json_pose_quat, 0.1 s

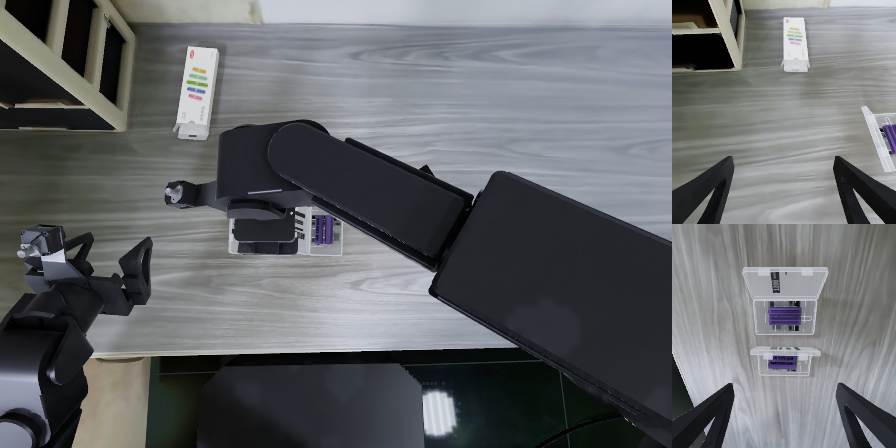R 609 25 148, 0 0 -100, 100 -1 0, 79. L 570 241 128, 77 -8 -63, -9 -100 2, 78. Base. Camera 507 -40 636, 17 -3 -98, -1 -100 3
{"right": {"position": [0.609, 0.025, 0.148], "rotation": [0.001, -0.709, -0.705, -0.001], "gripper": 0.079}, "left": {"position": [0.570, 0.241, 0.128], "rotation": [0.026, 0.903, -0.036, 0.427], "gripper": 0.078}, "base": [0.000, 0.000, 0.000]}

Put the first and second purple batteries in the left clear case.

{"done": true}
